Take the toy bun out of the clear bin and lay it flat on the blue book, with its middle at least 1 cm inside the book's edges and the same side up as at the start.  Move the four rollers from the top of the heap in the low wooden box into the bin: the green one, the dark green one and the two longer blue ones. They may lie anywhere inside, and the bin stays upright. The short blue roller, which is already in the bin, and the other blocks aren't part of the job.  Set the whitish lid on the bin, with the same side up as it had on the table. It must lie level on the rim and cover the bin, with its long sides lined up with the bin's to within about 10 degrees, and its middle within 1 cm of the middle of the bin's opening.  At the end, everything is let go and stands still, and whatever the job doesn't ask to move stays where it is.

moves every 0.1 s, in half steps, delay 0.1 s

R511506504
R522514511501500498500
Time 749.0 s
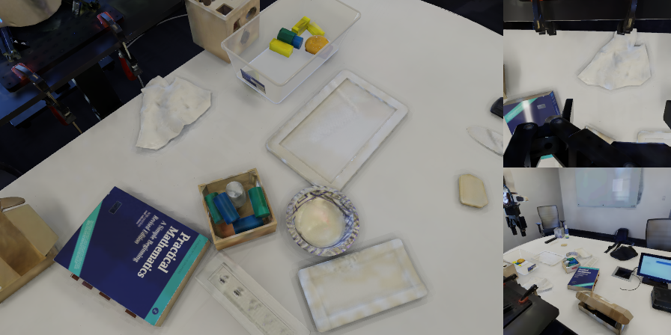C563 R435572375490600498570508571088e346472442

R549532523502502497500
R574548535504504493500
R605570551507506492500
R625586559507506492500
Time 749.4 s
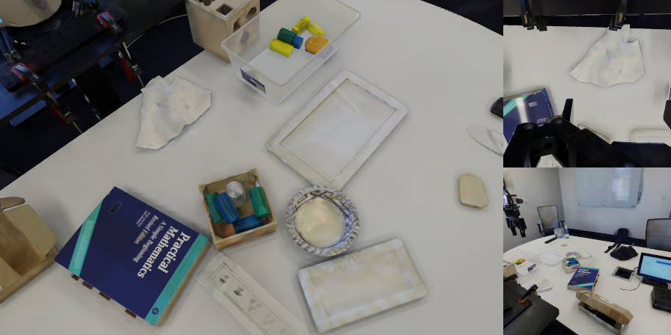C563 R443577379494600499570505571088e351469438

R640596566509506493500
R648600568510508492500
R657600569511508493500
R662600569514508492500
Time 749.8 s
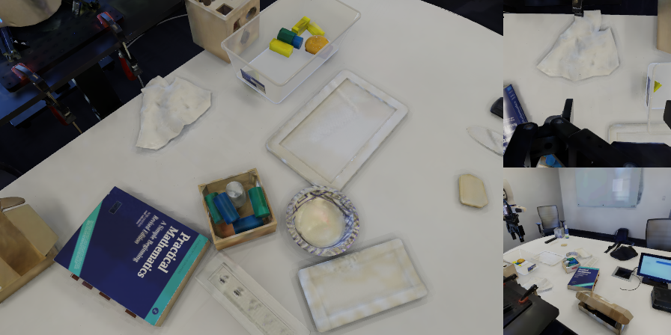C563 R459589387499600500572501570088e364465429

R663600570514508492500
R665602571514508492500
R667604572514510492500
R666606569512508491500
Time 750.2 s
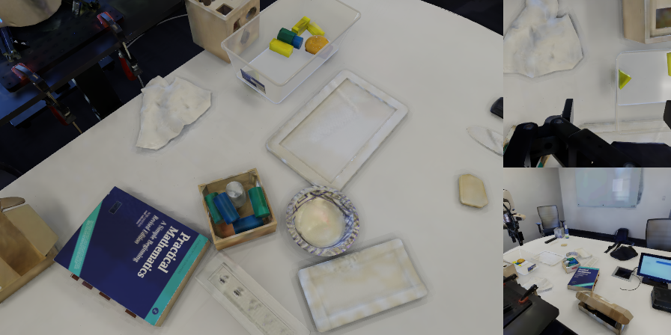C563 R480602398504600504573494568088e387464417

R666606569512508491500
R666608569512508491500
R667608568511508490500
R666608565509508489500
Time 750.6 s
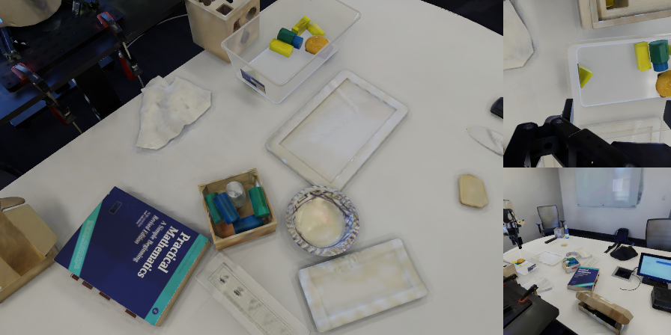C563 R501616409509599509574487566088e410473406

R664608561508508491500
R662606560508508491500
R648594549506508490500
R634584541505506491500
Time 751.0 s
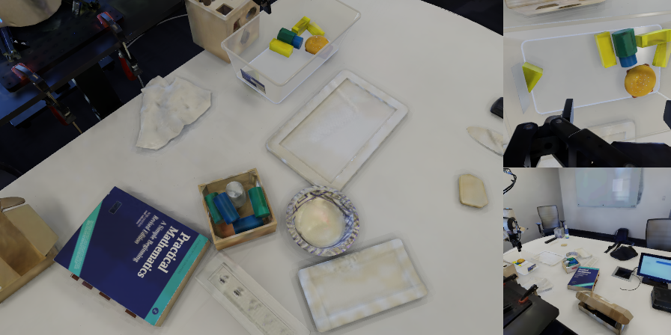C563 R522630419514598513575481563088e429487403

R605564528502506492500
R583546517501504494500
R562530509499504495500
R549520504
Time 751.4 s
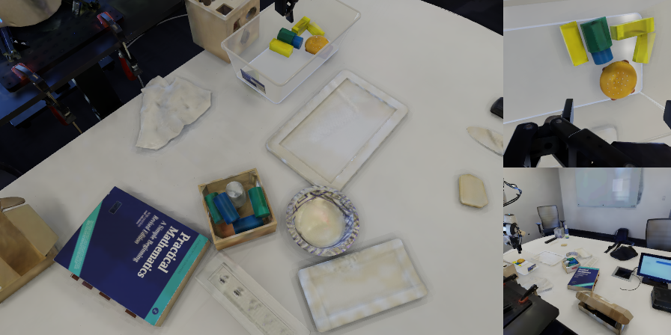C563 R535640425517597516576477561088e440499404

R538510499
R527506498
R519504495
R515502495
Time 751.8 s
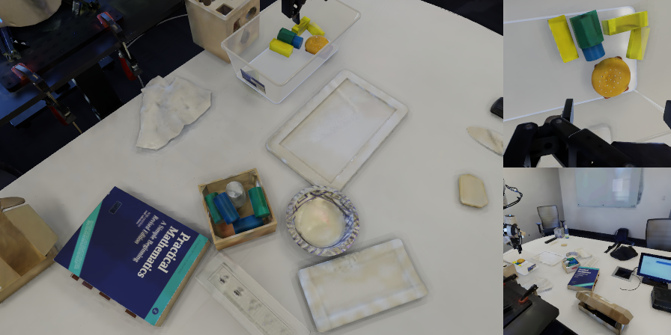C563 R538641426518597516576476561088e442501404

R513502494
R512502496
R511502497
R507502500
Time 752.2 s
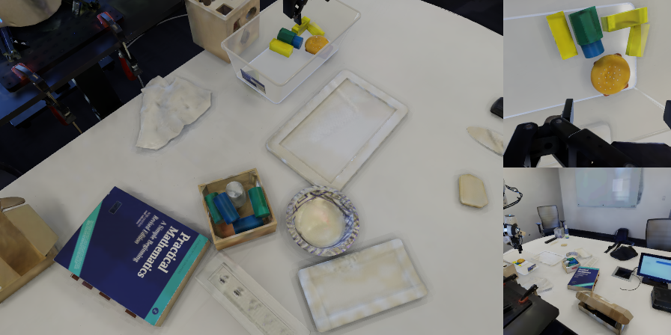C563 R539641425518597515576476560088e442502404

R504502500
hold
hold
hold
